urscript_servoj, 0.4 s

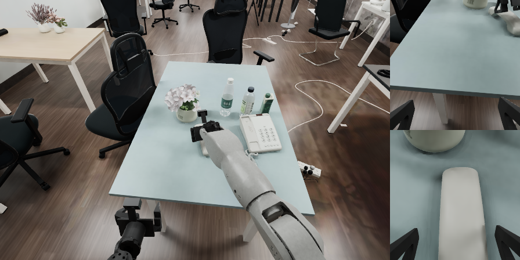R joints -38 5 25 50 -20 -43 -12, 829 30 53, 66 16 -73, 23 -97 0, 79. L joints -32 3 2 -125 5 27 1, 439 232 100, 92 -3 -39, -2 -100 3, 89. Torso joints -310. Base. Camera 159 61 734, 71 0 -70, 0 -100 0
servoj([-0.6669, 0.0830, 0.4318, 0.8667, -0.3443, -0.7510, -0.2039]) # right
rq_move(31) # right
servoj([-0.5532, 0.0547, 0.0297, -2.1892, 0.0791, 0.4687, 0.0150]) # left
rq_move(2) # left
set_torso([-0.310])
set_base([0.000, 0.000, 0.0000])

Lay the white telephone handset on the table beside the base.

servoj([-0.5277, -0.0082, 0.4676, 1.2114, -0.4288, -0.8125, -0.3012]) # right
rq_move(29) # right
